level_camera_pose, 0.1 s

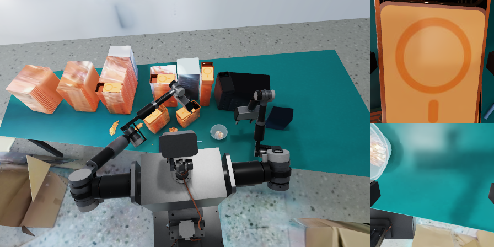R 347 1196 616, -1 100 -1, 100 1 10, 82. L -6 1264 764, 26 96 4, 61 -13 -78, 82. Camera 1401, -1 89 46, 100 2 0
R587799404499600499600501510082 L499816441526596504561487422082

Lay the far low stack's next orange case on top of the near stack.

R586799404 L499816441527596504561487422082
